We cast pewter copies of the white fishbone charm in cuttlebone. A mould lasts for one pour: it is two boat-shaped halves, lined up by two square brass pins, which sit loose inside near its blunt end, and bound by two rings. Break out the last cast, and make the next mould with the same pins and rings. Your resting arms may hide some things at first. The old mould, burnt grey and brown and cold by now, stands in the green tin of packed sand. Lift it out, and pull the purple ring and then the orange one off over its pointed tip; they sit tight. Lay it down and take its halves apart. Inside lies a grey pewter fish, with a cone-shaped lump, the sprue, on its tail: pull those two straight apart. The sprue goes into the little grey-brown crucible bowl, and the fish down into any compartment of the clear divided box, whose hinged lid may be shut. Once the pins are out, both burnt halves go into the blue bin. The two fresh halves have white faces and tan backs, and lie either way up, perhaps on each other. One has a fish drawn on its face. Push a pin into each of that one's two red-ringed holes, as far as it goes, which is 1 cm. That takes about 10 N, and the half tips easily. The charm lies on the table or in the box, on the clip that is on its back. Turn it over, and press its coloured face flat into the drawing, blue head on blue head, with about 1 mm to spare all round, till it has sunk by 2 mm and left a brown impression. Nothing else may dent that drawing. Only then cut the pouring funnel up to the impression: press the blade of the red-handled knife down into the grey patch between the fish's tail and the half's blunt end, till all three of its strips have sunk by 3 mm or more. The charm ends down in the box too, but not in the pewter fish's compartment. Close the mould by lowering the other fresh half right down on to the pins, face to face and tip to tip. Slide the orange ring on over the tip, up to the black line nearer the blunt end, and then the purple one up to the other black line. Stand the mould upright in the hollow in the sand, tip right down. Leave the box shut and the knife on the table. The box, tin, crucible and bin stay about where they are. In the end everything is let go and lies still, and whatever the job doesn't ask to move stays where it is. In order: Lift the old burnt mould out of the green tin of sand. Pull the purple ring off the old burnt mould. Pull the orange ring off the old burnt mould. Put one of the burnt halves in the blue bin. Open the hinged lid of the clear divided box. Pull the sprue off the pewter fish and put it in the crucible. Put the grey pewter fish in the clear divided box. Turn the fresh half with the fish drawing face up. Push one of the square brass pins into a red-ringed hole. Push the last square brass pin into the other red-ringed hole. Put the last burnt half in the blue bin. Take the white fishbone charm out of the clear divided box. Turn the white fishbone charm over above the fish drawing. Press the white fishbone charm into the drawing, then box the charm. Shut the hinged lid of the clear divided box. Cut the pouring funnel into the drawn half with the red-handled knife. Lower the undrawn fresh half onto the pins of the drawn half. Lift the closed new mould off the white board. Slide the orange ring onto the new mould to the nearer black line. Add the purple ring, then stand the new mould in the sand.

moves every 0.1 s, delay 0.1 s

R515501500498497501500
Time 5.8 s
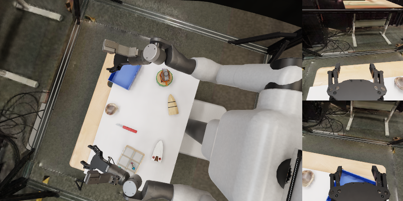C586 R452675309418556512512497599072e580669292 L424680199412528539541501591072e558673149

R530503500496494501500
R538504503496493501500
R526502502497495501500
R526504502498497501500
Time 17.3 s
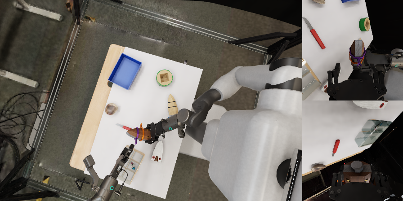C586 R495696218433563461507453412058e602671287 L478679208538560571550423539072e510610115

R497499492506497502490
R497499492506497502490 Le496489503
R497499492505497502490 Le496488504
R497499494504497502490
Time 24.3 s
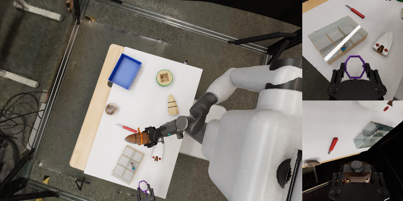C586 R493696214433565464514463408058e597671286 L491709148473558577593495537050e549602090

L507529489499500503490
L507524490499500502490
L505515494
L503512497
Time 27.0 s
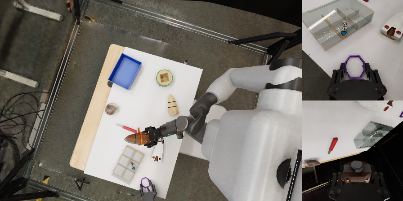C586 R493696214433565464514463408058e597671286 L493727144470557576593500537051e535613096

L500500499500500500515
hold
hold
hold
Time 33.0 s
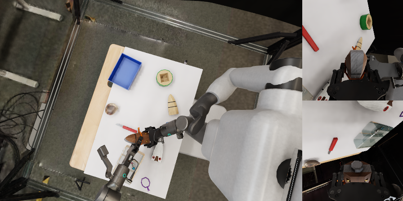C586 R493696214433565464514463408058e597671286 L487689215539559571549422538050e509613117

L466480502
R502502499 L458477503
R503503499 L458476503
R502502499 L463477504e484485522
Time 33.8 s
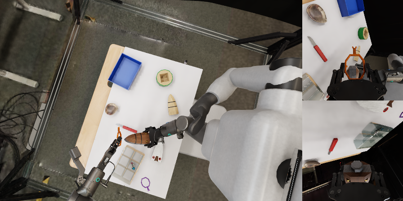C586 R494696213433565463514463408058e597671287 L465676217538559572550422538050e501607128

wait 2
R501506514504498497490
R503512528507496494490
R501513538509496493490
R499507524506498496490
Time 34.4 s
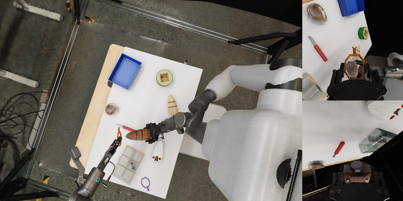C586 R496701222441573465516469406058e596671290 L465676217538559572550422538050e501607126

R499506523506498496490 L508507491501499504490e508493485
R503511529507496494490 L516514481501498509490e519493468
R501514538509496493490e486489530 L520517471501496511490
R500509525506497496490e485489528 L512508481502497506490
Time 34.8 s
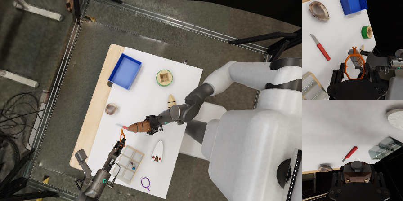C586 R497704230448579469518474405058e594669294 L469680214532562572556427538050e504606121

R500508525507497496490 L514508483502497506490
R504512528507495493490 L516512479502497510490
R502515537509495493490e483483530 L521517472501496511490
R499509526506498496490e483482530 L514510481501497506490
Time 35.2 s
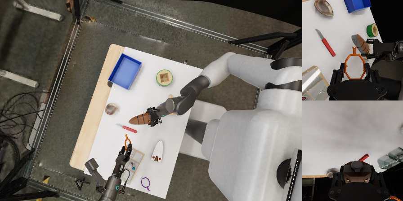C586 R498709242458587474523482404058e589665304 L476686205519563575565435538050e515606109

R500509526507497496490 L514509482501497506490
R503512529508495493490 L515512478501497510490
R503515537509495492490e484479524 L521517472501496510490
R500508524506498496490e484479524 L513511482501497506490
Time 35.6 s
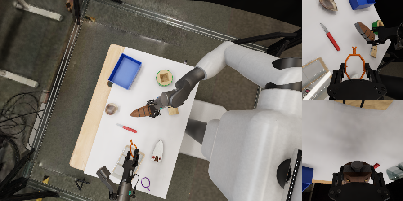C586 R500714253467592480527489404058e583659313 L482691198509564576572443539050e525606101

R500509526507497496490 L513511481500497506490
R504513529507495493490 L514513478500496510490
R503515538509496492490 L521518471500495510490
R501509524506498495490e486479516 L514510481501497505490
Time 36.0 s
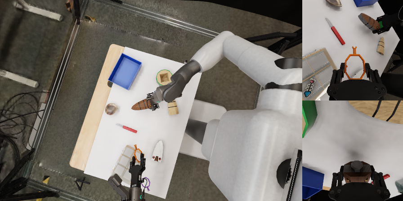C586 R501719265476596488532497405058e579652319 L488696190498564577577452542050e534605095

R500512514504498498490e486479516 L514511481500497506490
R501518514504498498490 L514513477500497510490
R503522515504498497490 L521519470499495510490
R501513509e491489506 L520519470498495510490
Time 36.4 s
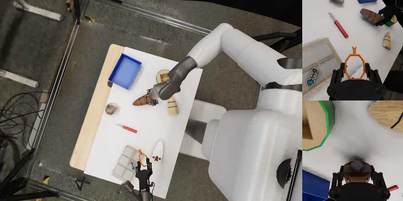C586 R501725270480598492534500406058e575647323 L493702183488563577582463544050e543604092

R500504504e489485508 L521518471498496510490
R499499504 L520518471499496510490
R499500503 L520518470498495510490
L520520468497495510490
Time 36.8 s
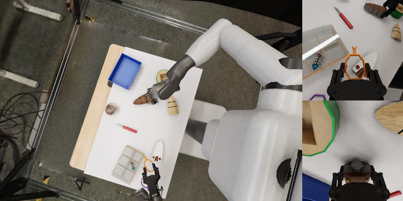C586 R501726270480598493535500406058e572644325 L501709173474561575585477548050e548602090

Re491487506 L520519469497496509490
Re490485507 L520520469497496509490
R500499504 L518518472497496509490
L517516479497497507490
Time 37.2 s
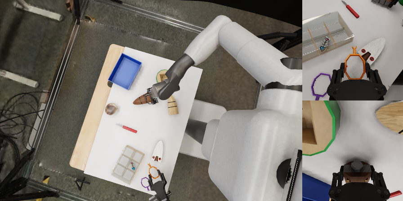C586 R501726270480598493535500406058e570641326 L507716161461559570584492554050e549602090

L514512485498498505490
Re491487505 L509508491
Re490486505 L505509495500500501490
L502509497500500502490
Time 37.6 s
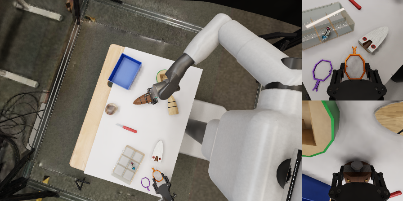C586 R501726271480598493535501406058e569639327 L510720156456558569583497555050e545604091

L504510497
L503509498500500501490
Re493490503 L502508498
Re492489503 L503507499500500501490e501508500
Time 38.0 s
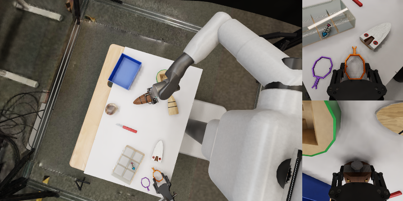C586 R502726270480598493534500406058e568638327 L511723155455558568583499555050e542607092

L502507498e503507500
L503507496
L502504498
hold
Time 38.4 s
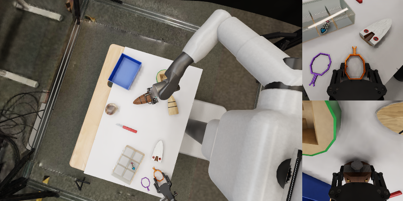C586 R501726271480598493535500406058e567636328 L513726154455558568583499555050e542610093

hold
hold
hold
hold
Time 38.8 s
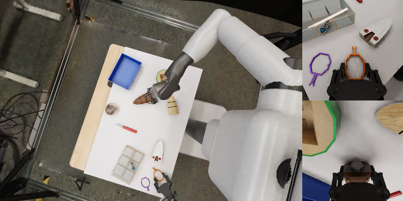C586 R501726271480598493535500406058e567636328 L512726154455558568583500555050e541610093

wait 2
L500501500
L500503500
L501504499
L501504499
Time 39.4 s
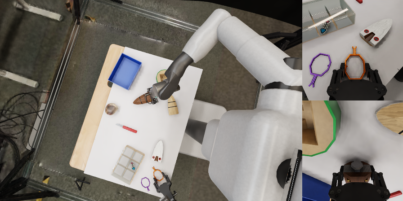C586 R501726271480598493535500406058e566636328 L512726155455557568583500555050e541611093

L501504499
L501504500
L501505499499499500490
L500500500500500500490
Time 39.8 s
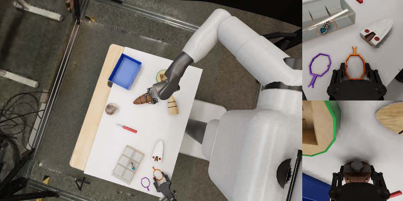C586 R501726271480598493535500406058e566636328 L511727155454556569583500556050e540612093

L500500500
hold
L500501498
L500501498499499500517
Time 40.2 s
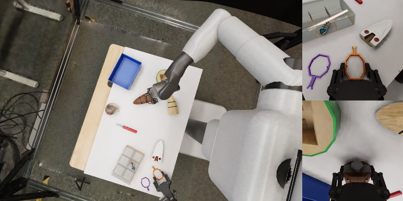C586 R501726271480598493535500406058e566636328 L511727156454556569583499555050e540612094

L500501498499499500517
L500501498500500500515
L500500498500500500505
hold
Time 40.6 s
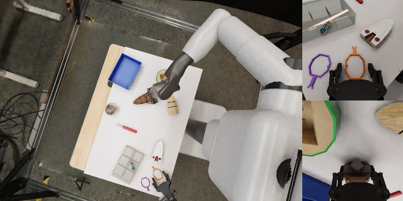C586 R501726271480598493535500406058e566636328 L511727155454556569583500556065e540612094

hold
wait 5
R500502500
R500503500
R500504500
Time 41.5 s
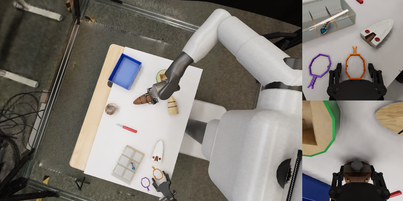C586 R501726271480598493534500406058e566636328 L511727155454556569583500556066e540612094

R500504500
R501505500
R500500500
R500500500
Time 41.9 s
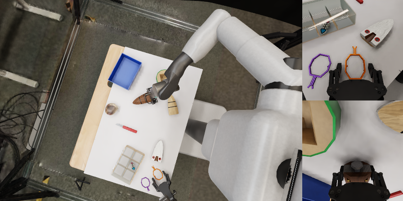C586 R501727271480598493534500406058e566636328 L511727155454556569583500556066e540612094

hold
hold
R500501500500500500514
R500501500500500500512
